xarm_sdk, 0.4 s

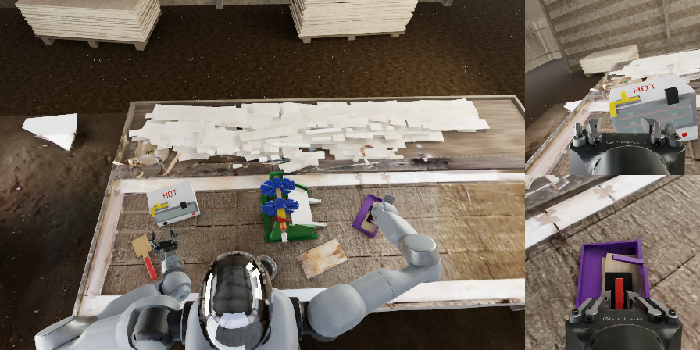R 536 -659 42, 42 -29 -86, -57 -82 -1, 23. L 404 357 211, 86 39 -33, 31 -91 -26, 63. Camera -109 -34 1412, 54 -3 -84, -4 -100 2
right.set_servo_cartesian([536.2, -659.5, 42.3, -179.6, -30.7, -35.0])
right.set_gripper_position(196)
left.set_servo_cartesian([403.6, 357.2, 211.4, -141.5, -64.8, -17.1])
left.set_gripper_position(526)

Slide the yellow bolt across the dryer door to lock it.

right.set_servo_cartesian([532.9, -661.1, 41.2, -179.8, -30.5, -35.1])
right.set_gripper_position(203)
left.set_servo_cartesian([403.6, 357.1, 211.4, -141.5, -64.8, -17.1])
left.set_gripper_position(519)
